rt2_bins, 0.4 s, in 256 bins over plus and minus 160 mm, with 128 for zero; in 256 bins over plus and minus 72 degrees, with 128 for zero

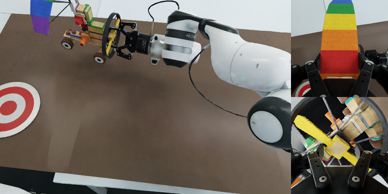R 622 215 193, 17 99 0, -62 11 -78, 64. L 655 325 466, 50 -9 -86, -18 -98 1, 75. Camera -7 8 859, 49 6 -87, 10 -99 -1

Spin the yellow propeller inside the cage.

0 129 128 127 146 204 136 69 128 128 128 128 128 128 155
